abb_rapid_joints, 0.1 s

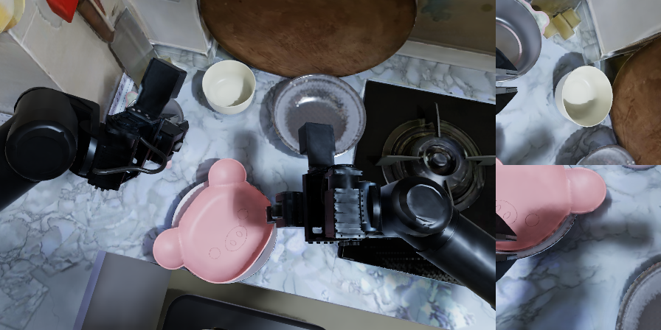R joints -40 -33 62 -110 -138 40 -75, 312 11 74, 2 36 -93, 23 -91 -35, 14. L joints -18 53 -22 -123 99 65 56, 429 222 115, 58 -11 -81, -30 -95 -9, 12. Camera 167 33 782, 31 7 -95, 21 -98 0
T_ROB_R: MoveAbsJ [-39.7,-33.0,61.8,-109.6,-137.8,39.9,-74.9], vmax, fine, tool0;
T_ROB_R: g_MoveTo 13.8;
T_ROB_L: MoveAbsJ [-17.7,52.7,-22.2,-123.1,99.1,64.7,55.8], vmax, fine, tool0;
T_ROB_L: g_MoveTo 12.2;

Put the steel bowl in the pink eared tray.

T_ROB_R: MoveAbsJ [-42.8,-36.6,62.5,-111.9,-141.4,36.9,-73.9], vmax, fine, tool0;
T_ROB_L: g_MoveTo 11.7;
